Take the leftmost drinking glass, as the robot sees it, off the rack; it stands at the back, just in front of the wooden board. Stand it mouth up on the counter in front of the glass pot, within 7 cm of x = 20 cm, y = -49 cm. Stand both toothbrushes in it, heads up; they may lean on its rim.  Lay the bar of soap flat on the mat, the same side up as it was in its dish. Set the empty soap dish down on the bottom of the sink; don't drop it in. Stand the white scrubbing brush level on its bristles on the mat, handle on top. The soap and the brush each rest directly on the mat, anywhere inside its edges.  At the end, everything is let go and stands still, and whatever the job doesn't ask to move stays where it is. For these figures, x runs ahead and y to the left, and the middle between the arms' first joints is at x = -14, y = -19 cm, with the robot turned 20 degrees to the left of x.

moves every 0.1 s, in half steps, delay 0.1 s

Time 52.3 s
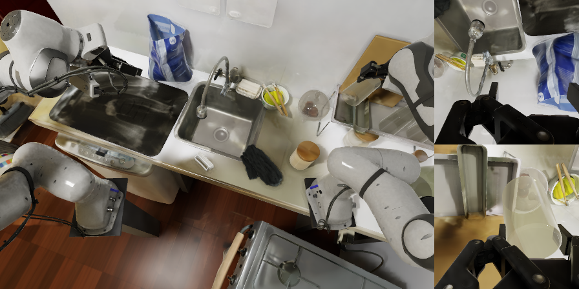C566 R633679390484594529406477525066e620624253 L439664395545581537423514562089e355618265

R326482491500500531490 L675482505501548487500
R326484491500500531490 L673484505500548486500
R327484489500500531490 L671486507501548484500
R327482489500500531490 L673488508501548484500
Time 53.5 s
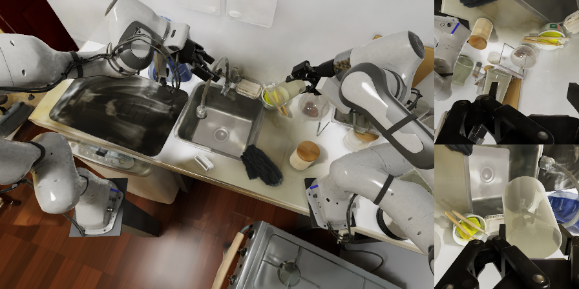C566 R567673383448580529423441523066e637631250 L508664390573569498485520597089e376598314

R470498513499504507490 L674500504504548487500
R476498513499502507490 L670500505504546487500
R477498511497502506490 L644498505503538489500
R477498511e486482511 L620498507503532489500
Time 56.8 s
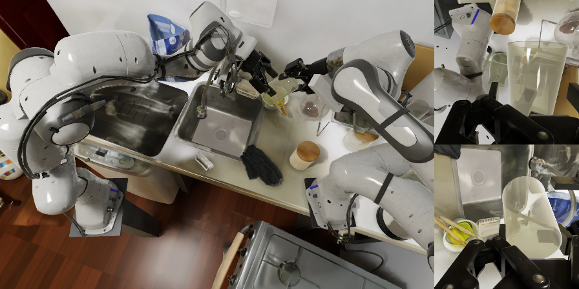C566 R562672385445578529425438525066e634627252 L556675383573562472521519596089e419607328

L527514501
L524514501
L524514501
L524514501
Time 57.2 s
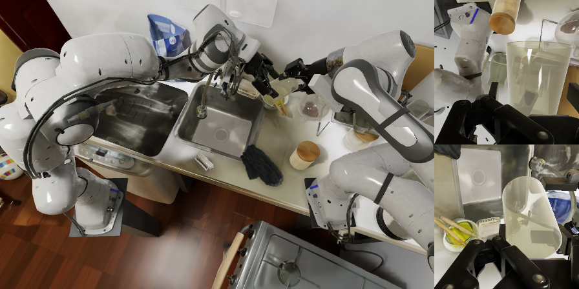C566 R562672385445578529425438525066e634627252 L558676382573562472521519596089e421608329

L521512501
L517508503
L513504504
L511502506
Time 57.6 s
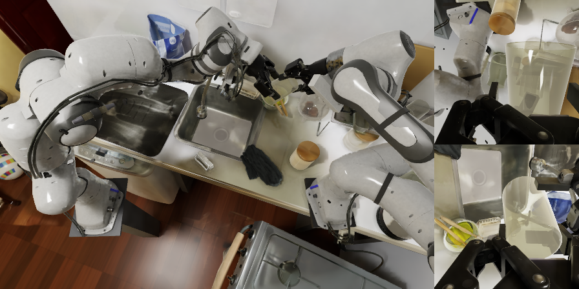C566 R562673385445578529425438525066e634627252 L560678382573562472521519596089e422609329

L509502506
L508502503501496499460
L506502503501498499460
L501502501500500500460
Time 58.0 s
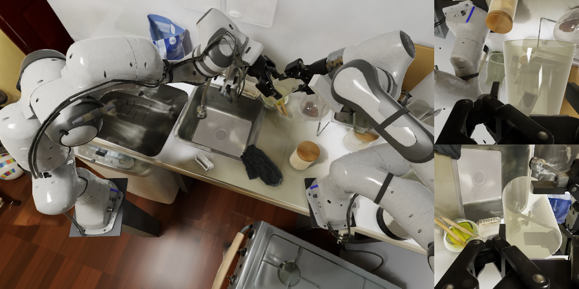C566 R562673385445578529425438525066e634627252 L561678382574562474520517596081e422609329

L500500503500500500460
L499500501500500500460
L499500501500500500460
L499500501500500500460
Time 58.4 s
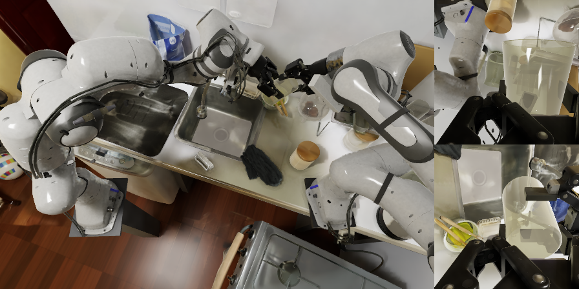C566 R562673385445578529425438525066e634627252 L561678382574562474519517597070e423609329

hold
hold
hold
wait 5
R500500500503500500524
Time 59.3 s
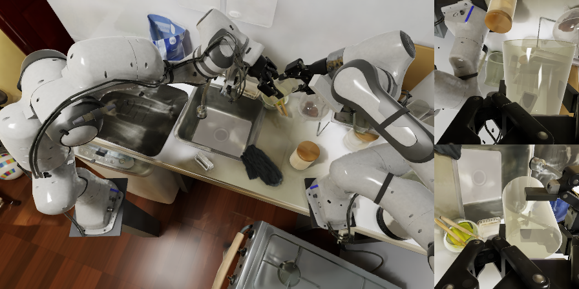C566 R562673385445578529425438525066e634627252 L561678382574562474519517597070e423609329

R500500500503500500524
R500500500503500500524
R499502499500500500517
R499506499499500499508 L501494496
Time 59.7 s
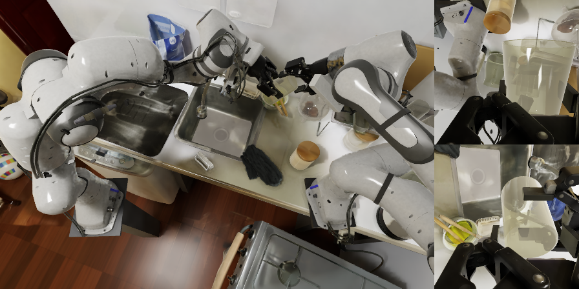C566 R562672385445578530426438525085e634628252 L561679383574562474519517597070e423609329

R499508499 L501492493
R499508499 L501492493
R499508499 L500492494
R499508499 L500494494
R497506500 L499494496
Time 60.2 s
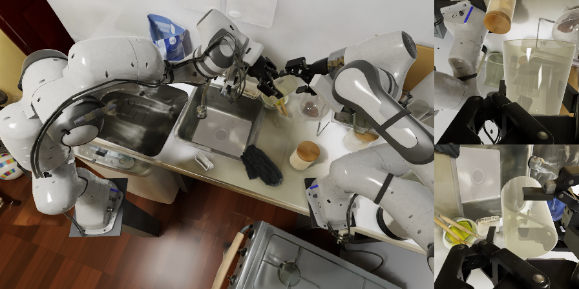C566 R563672385445578530426438525089e634628251 L561679383574562474519517597070e423609329

R497504500 L497496497
L497498497
R507488499 L497498497
R518472496
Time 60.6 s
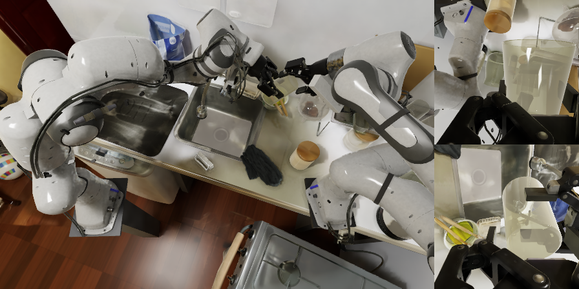C566 R563673385445578529426438525089e634628252 L562678383574562474520517597070e423609329

R533444496490494501500
R545418494480488506500
R541412498465480510500 L497502500
R531418508455474511500 L497502500
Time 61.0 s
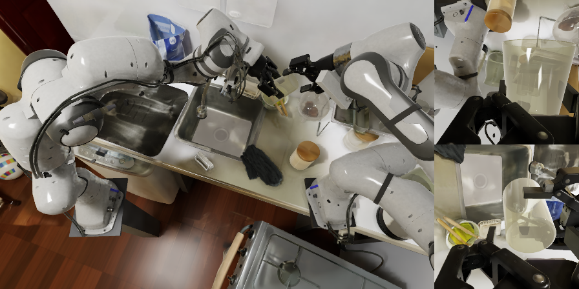C566 R566667383443579523425439526089e635626253 L562678382574562474520517597070e423609329

R520432517446470511500 L497502500484488507490
R511442525442466510500 L497502500469476511490
R506448531443464509460 L497502500442452521490
R503448531446464509460 L497502500422436527490
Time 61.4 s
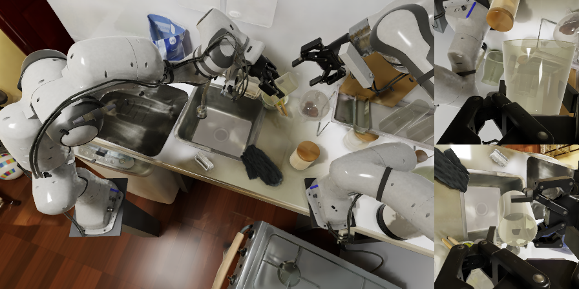C566 R569658382436577497426440531088e636615266 L562678382574562474512526596070e423609329

R503454528456470507460 L497502500408424533490
R503460523466476506460 L496502501403420536490
R501468516479484504463 L496502501400416536490
R501470507490488504472 L497502500398416537490
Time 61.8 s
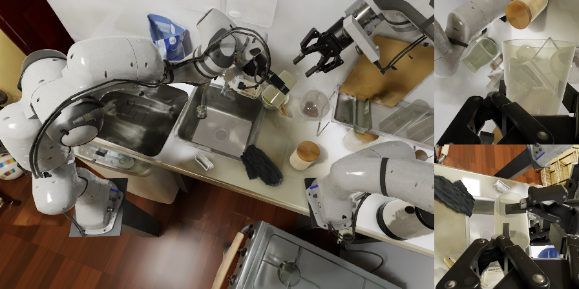C566 R569654385436572473424445534052e635604285 L562678382574562474473563573070e423609329

R501472501496492504482 L496504499397416536490
R503474497500494506491 L496504499397414536490
R504476496500496506500 L496504499397414536490
R506478494500496506500 L497502500397414536490
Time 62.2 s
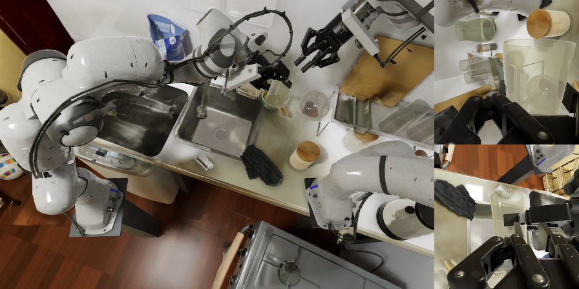C566 R568653386437571469423446534029e634602290 L562678382574562474440578516070e423609329

R504482496 L497500500397414536490
R501488499 L497500500397414536490
R499494499 L497500500397414536490
R497498500 L497500500398416534490
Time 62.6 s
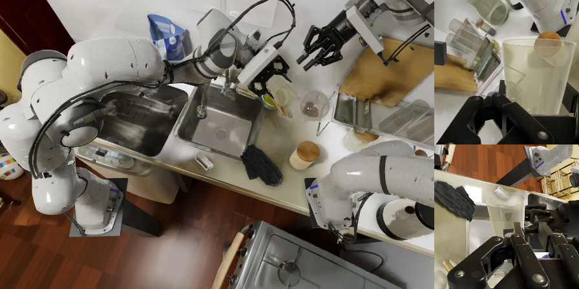C566 R569651386436570468423445533029e634602290 L562678382574562474435557450070e423609329

L497502500398416534490
L497502500398416534490
L496502499412428529490
L497500497428440524490
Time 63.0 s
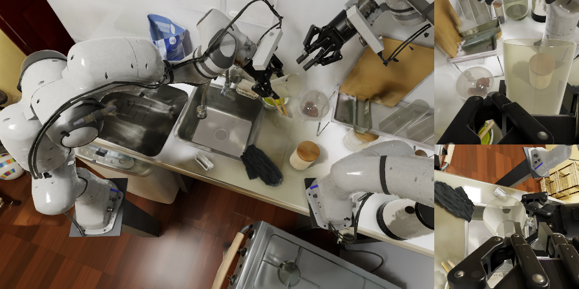C566 R569651385436570468423444533029e635602290 L562678382574562474460510409070e423609328

L497500497453462516490
L499500499472478509490
L497500500486490503490
L497500500493496501490
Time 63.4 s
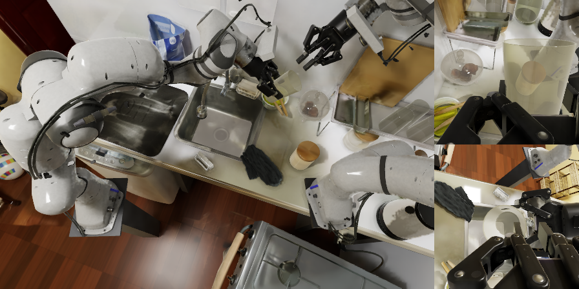C566 R569651385436570468423444533029e635602290 L562678382574562474479485403070e423609328

hold
hold
hold
hold
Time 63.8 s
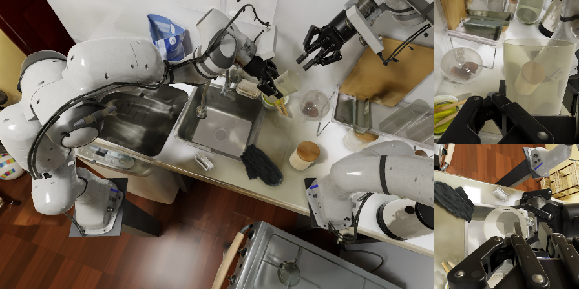C566 R569651386436570468423445533029e635602290 L561678382574562474480484403070e423609328

hold
hold
hold
hold
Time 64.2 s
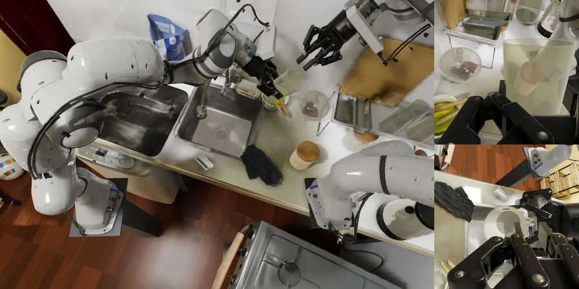C566 R569651386436570468423445533029e634602290 L561678382574562474480483404070e423609328

hold
R489510500501502499500
R479522501
R467536502503502497500
R458550503504502496500
R463542500504502496500
